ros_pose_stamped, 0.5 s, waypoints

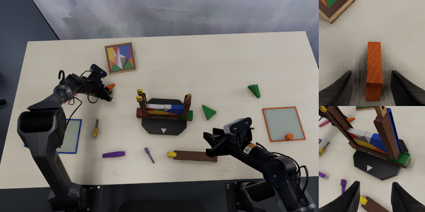R 180 -157 224, 56 54 -63, 40 -84 -36, 33. L 451 243 17, 36 -32 -88, -65 -76 2, 41. Camera 7 6 907, 37 0 -93, -3 -100 -1
right_pose: {position: {x: 0.1795, y: -0.1569, z: 0.2243}, orientation: {x: -0.895, y: -0.126, z: -0.348, w: 0.250}}
right_gripper: {position: 0.0334}
left_pose: {position: {x: 0.4512, y: 0.2428, z: 0.0173}, orientation: {x: 0.909, y: -0.334, z: 0.230, w: 0.093}}
left_gripper: {position: 0.0408}

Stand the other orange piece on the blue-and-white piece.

right_pose: {position: {x: 0.1795, y: -0.1569, z: 0.2241}, orientation: {x: -0.895, y: -0.126, z: -0.348, w: 0.250}}
right_gripper: {position: 0.0343}
left_pose: {position: {x: 0.4544, y: 0.2387, z: 0.0144}, orientation: {x: 0.906, y: -0.342, z: 0.232, w: 0.091}}
left_gripper: {position: 0.0000}
